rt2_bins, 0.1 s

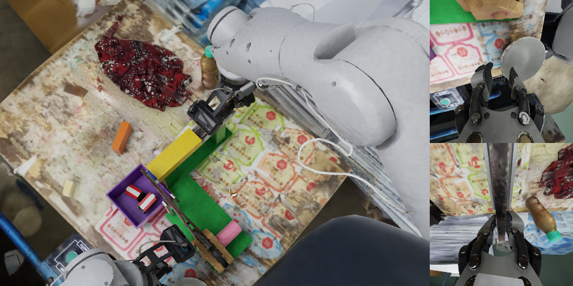R 481 -262 140, 0 0 -100, 100 8 0, 20. L 271 98 76, -20 -26 -95, -98 -1 21, 31. Camera 205 23 998, 25 -21 -95, -64 -77 0

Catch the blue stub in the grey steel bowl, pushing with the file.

0 128 128 128 128 128 128 255 127 127 124 128 128 128 187
